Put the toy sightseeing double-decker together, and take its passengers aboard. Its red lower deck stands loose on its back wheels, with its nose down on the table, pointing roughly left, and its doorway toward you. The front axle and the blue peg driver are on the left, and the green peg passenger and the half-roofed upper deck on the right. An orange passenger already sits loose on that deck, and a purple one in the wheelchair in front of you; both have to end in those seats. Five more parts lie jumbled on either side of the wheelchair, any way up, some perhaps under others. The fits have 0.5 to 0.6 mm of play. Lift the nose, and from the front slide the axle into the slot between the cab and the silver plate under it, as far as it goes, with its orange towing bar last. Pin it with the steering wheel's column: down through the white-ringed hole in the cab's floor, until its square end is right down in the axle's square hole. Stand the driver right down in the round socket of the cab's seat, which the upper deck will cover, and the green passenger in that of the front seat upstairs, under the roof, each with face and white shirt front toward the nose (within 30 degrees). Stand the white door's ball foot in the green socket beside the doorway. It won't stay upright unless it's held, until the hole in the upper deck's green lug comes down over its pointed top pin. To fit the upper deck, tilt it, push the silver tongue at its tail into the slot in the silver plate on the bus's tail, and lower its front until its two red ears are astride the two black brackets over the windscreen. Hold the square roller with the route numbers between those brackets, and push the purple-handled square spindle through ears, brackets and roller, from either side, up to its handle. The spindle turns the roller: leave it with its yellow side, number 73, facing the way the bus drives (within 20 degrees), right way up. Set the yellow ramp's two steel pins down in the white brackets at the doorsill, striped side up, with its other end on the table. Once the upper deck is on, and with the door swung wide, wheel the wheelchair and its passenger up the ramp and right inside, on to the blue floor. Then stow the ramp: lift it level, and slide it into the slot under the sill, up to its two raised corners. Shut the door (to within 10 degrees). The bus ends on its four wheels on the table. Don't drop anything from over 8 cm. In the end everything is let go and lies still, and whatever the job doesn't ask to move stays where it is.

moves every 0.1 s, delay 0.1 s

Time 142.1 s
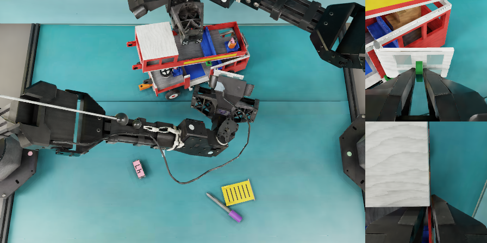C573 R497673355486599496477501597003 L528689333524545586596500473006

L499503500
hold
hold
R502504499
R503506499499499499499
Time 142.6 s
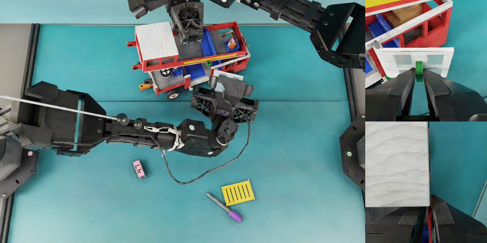C573 R497673355486599496477501597003 L528690333524545586596500473006

R503506498
R503505498499499499499
R502503499
hold
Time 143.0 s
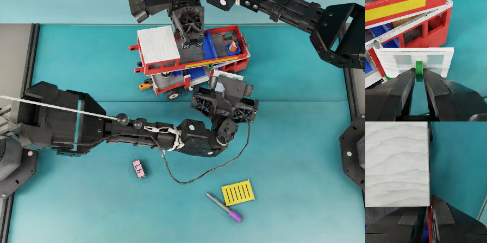C573 R498675354488599494477503597003 L528690333524545586596500473006

hold
hold
R500499502502498500499
R499500503503498501499
R500500503
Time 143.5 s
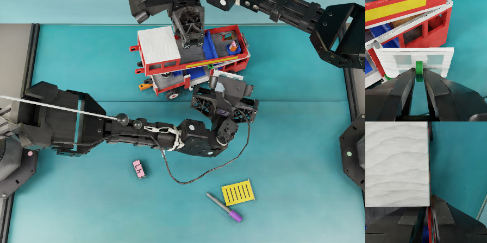C573 R498676355488599495476502597003 L528690333524545586596500473006

R500498502
R500496501
R499495501
R499495500
R499495500
R500495501
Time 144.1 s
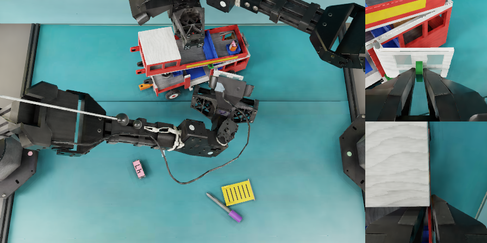C573 R498677355488599496475501597003 L528690333524545586596500473006

R499496501
R500498500
hold
hold
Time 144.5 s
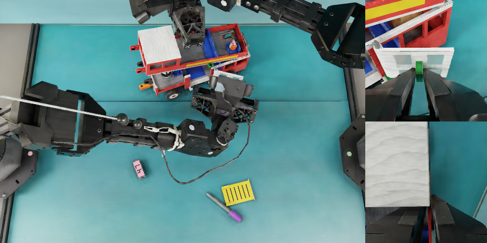C573 R498676355487599497475500597003 L528690333524545586596500473006

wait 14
R500503501499501499499
R500506499
R499509500498501499499
R499512500
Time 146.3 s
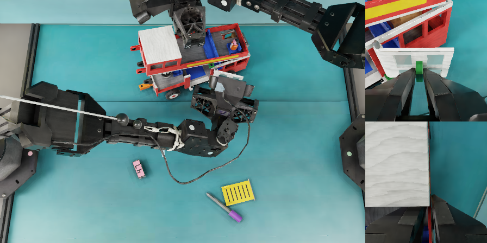C573 R499676355488599496475501597003 L528690333524545586596500473006

R499513500498501498499
R500515500498502498499
R501517502497503498498
R500511501498502499499
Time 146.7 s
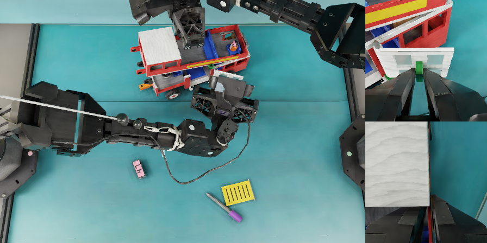C573 R498677355488599495475501597003 L528690333524545586596500473006

R500507501
R500504502499501499499
R500501502500501500499
R499499502
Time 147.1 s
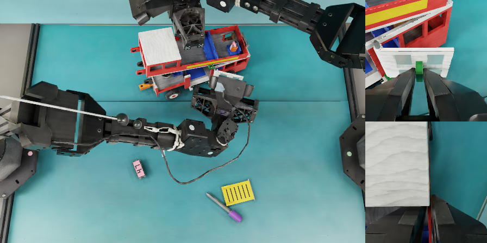C573 R499677355488599495475502597003 L528690333524545586596500473006

R501499503
R503500504
R502502504
R501504504
R501508503499500499499
R501509503
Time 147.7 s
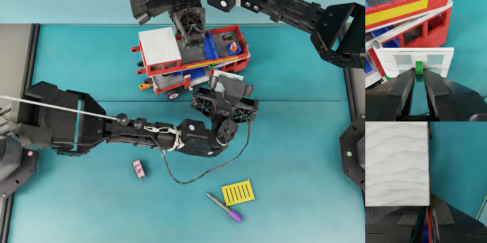C573 R499677355488599495476502597003 L528690333524545586596500473006

R501509505
R501509508
R499505506
R499503503
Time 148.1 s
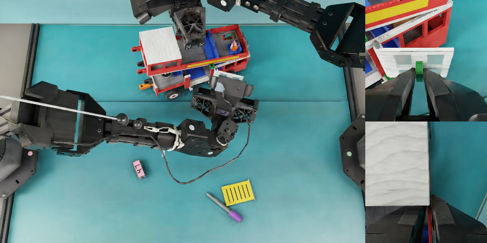C573 R499677355488599495475502597003 L528690333524545586596500473006

R499501500500500500498
R498500499
R498499498500500501499
R500500496500498501499
R501499493500496501498
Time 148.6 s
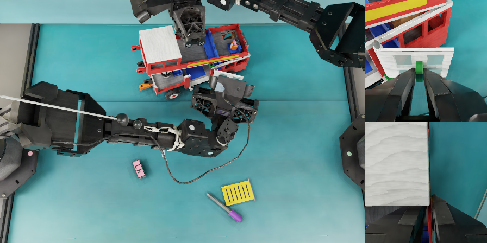C573 R499677356488599495475502597003 L528690333524545586596500473006

R501499493500495500498
R502500494500496500499
R502500495500496500499
R505500498
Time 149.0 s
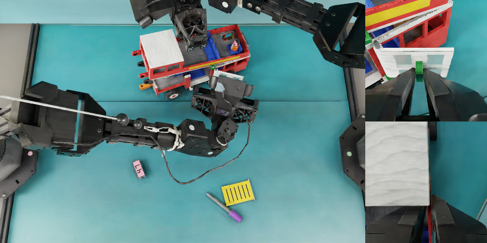C573 R499677353487599495470501595003 L528690333524545586596500473006

R507500502
R508500504
R507501505
R506501505
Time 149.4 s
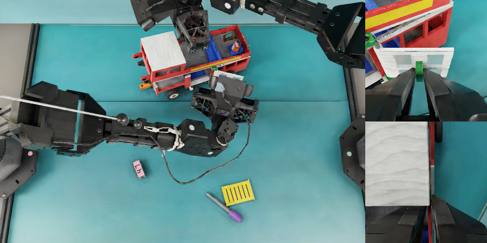C573 R499676352487599494468501595003 L528690333525545586596500472006

R506501505
R506502506
R500500500500500500499
R500500500
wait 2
R500502504500502499499
R500503507500504499499
R500504510500506499499
R499506512500506499498
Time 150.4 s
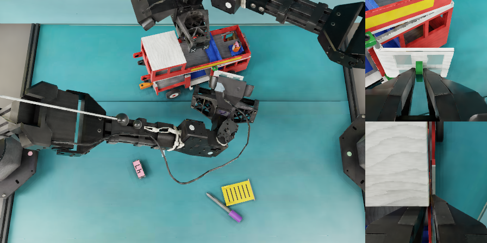C573 R500676352487599494469501595003 L528690333525545586596500472006

R497504510500506499498
R495501509500506499499
R495502507500505500499
R496503505
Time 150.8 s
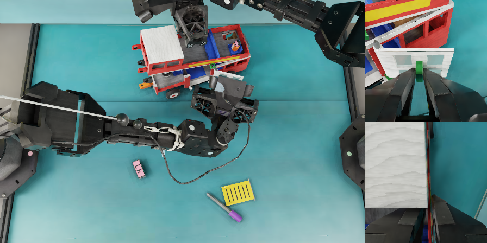C573 R500675355487599495475501597003 L528690333524545586596500473006

R496505502
R496505501
R496505501
R496504501
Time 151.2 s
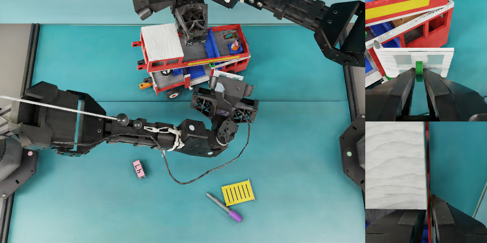C573 R500675356487599496477501597003 L528690333524545586596500473006

R497503499
R497503498
R497501497
R497501498
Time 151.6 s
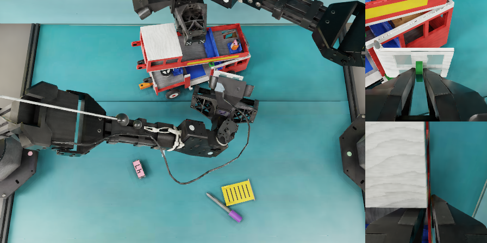C573 R499676357487599496478501597003 L528690333524545586596500473006

R498500497
R498500498
R499500498
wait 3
R499499497499500498499
R498499496499500497499
R498499496
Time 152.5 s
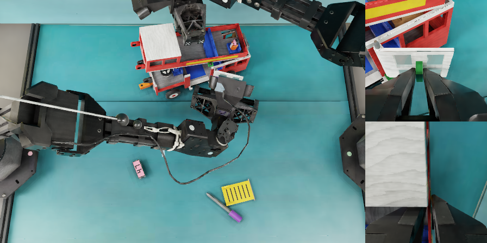C573 R499676356488599495478502598003 L527690333524545586596500473006

R498499497
hold
hold
hold
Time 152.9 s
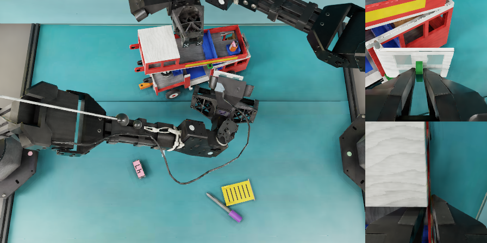C573 R498676355489599494478503597003 L527690333524545586596500473006

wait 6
R502501502
R504502504499500500499
R505503504
R506504505
R507507506498500500499
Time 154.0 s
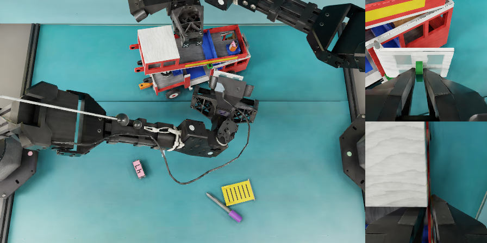C573 R498676355489599495477503597003 L527690333524545586596500473006

R507503505
R506498505
R505496504499500500499
R503492503500499501499
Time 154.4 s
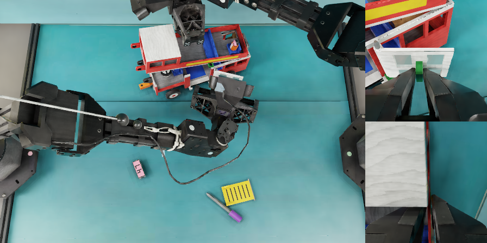C573 R499676356489599494478504597003 L528690333524545586596500473006

R503490504501500502499
R503490504
R505491505
R507491505
R507493506
R506497505
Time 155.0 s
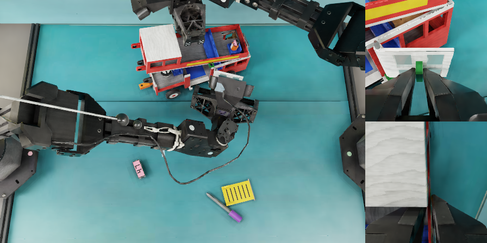C573 R499676356489599493477504597003 L528690333524545586596500473006

R505499505500500500498
R504500504
R504499506
R504499509
R503497507
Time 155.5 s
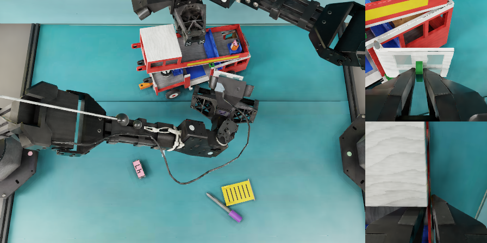C573 R499676356488599494477504597003 L528690333524545586596500473006

R503494505
R502493502501499501499
R502492500
R502491500
